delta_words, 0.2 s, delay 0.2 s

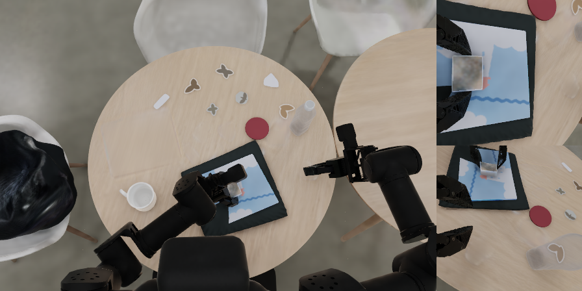R 296 1280 345, -50 85 17, 84 43 33, 35. L 37 1386 299, 39 90 17, 39 0 -92, 63. Camera 1427, -1 95 32, 100 1 0

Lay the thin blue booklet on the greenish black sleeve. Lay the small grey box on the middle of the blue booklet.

R right 0 tipaway 0 open 1 L left 1 down 2 near 2 ccw 1 open 24
